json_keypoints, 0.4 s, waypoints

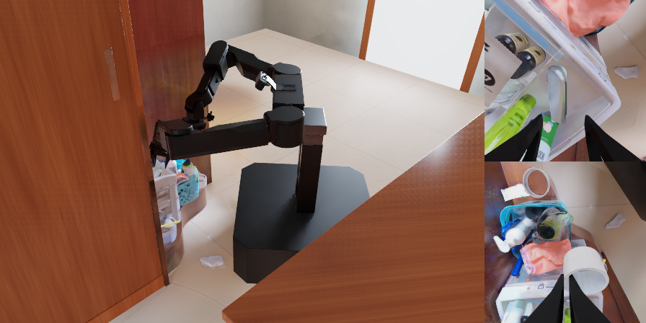R 512 -113 346, 9 10 -99, -69 72 1, 5. L 625 54 316, 19 8 -98, -98 3 -19, 44. Base. Camera 171 1504 1344, 6 -82 -56, -100 -7 0
{"right": {"points": [501.1, -124.7, 465.2, 520.5, -122.3, 346.1, 503.1, -104.2, 346.3]}, "left": {"points": [602.5, 44.6, 433.8, 593.4, 54.7, 310.4, 656.6, 52.9, 322.3]}, "base": [0.0, 0.0, 0.000]}

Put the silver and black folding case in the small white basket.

{"right": {"points": [501.3, -124.4, 466.0, 519.1, -120.0, 347.0, 505.2, -105.6, 347.2]}, "left": {"points": [612.5, 39.9, 435.8, 603.4, 49.4, 312.0, 668.0, 49.4, 324.8]}, "base": [0.0, 0.0, 0.001]}
